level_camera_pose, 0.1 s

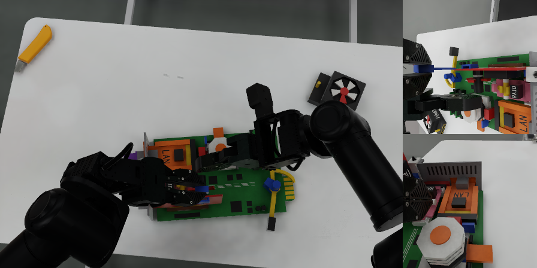R -1 1072 270, -71 71 -6, 70 71 5, 0. L -10 942 190, 68 73 5, -5 -2 100, 12. Camera 1158, 0 95 31, 100 0 0
R500768318429571494570571505000 L498736298568573505495498600012

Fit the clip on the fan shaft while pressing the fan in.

R500768318430571494571571505000 L497738298568573506494499600000
